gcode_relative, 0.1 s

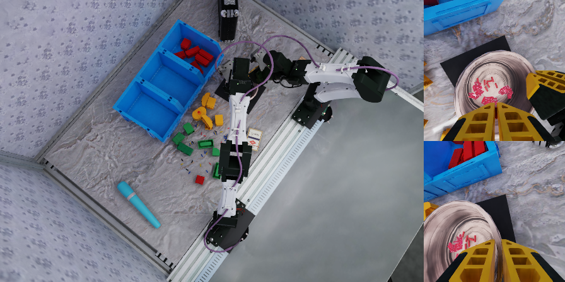R 273 -239 64, 67 18 -72, -7 -95 -30, 6. L 283 -150 111, 21 -36 -91, -33 -90 29, 2. Camera 87 285 1290, 11 -16 -98, -79 -61 1

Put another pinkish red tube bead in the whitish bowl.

T1 G91 G1 X0.0 Y0.0 Z0.0 A0.0 B0.0 C0.0 S1.7
T2 G91 G1 X1.9 Y-1.5 Z-4.0 A0.1 B0.3 C0.1 S0.0
